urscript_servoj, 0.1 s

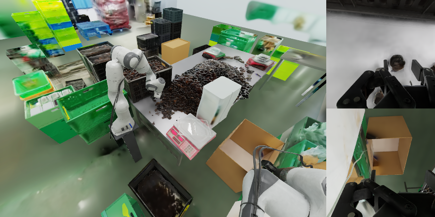R joints 3 -63 9 -160 5 125 7, 345 -440 399, 48 2 -88, 0 100 2, 87. L joints -3 11 13 -150 48 153 51, 408 623 36, -3 37 -93, 100 5 -1, 47. Camera -131 -254 994, 40 54 -74, 80 -60 0
servoj([0.0587, -1.1060, 0.1523, -2.7918, 0.0809, 2.1901, 0.1185]) # right
rq_move(1) # right
servoj([-0.0571, 0.1838, 0.2251, -2.6121, 0.8338, 2.6745, 0.8817]) # left
rq_move(117) # left

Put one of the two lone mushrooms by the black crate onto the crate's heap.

servoj([-0.0530, 0.2518, 0.2471, -2.5913, 0.8804, 2.7256, 0.8254]) # left
rq_move(118) # left
